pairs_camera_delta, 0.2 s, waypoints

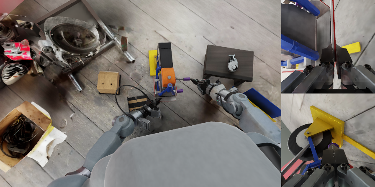R 289 -81 1115, -55 -44 71, 1 85 53, 0. L 112 33 1105, 64 -41 65, 4 86 51, 4. Camera 1203, 0 -24 -97

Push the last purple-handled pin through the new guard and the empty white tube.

R: position x=-9 y=+1 z=+1 rotation rx=+0.0 ry=-0.2 rz=+0.0 | L: position x=+0 y=+0 z=+0 grip=-4
